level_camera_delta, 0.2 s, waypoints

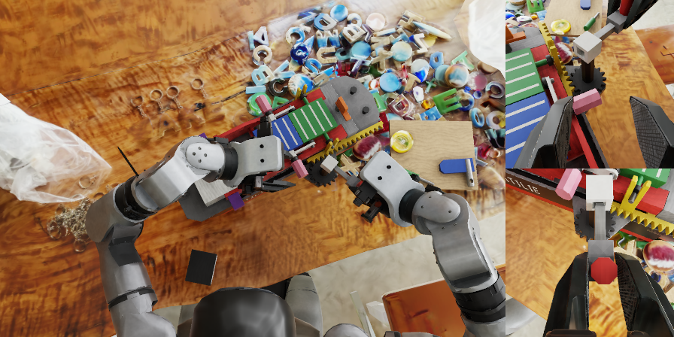R 170 704 136, -49 76 43, 65 -1 76, 18. L 60 693 157, 84 54 3, 4 0 -100, 40. Camera 846, 0 97 23, 100 0 0

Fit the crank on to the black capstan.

R498501501500500501482 L500500500500500500501
